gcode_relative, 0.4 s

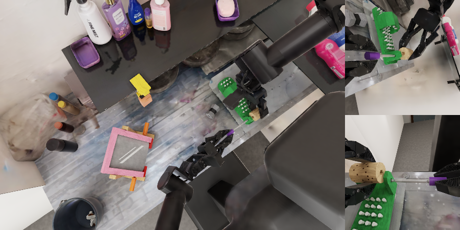R 140 -273 95, -58 -13 -80, 81 0 -59, 44. L 141 -116 66, 8 -95 -30, -97 0 -26, 18. Camera 188 155 950, 18 -12 -98, -56 -83 0

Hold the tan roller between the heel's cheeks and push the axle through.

T1 G91 G1 X0.2 Y0.4 Z-3.9 A0.0 B0.0 C0.0 S0.0
T2 G91 G1 X0.0 Y0.0 Z0.0 A0.0 B0.0 C0.0 S0.0
